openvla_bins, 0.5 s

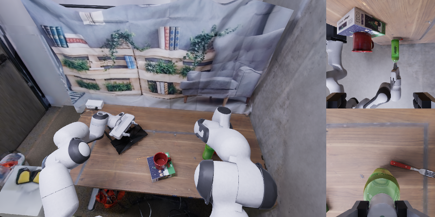R 310 204 1075, 0 69 72, 100 6 -5, 30. L -209 143 1161, 91 32 -27, 42 -65 63, 76. Camera 1144, 1 -69 -73

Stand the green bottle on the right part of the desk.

131 137 137 128 128 128 0 128 128 128 128 128 128 255
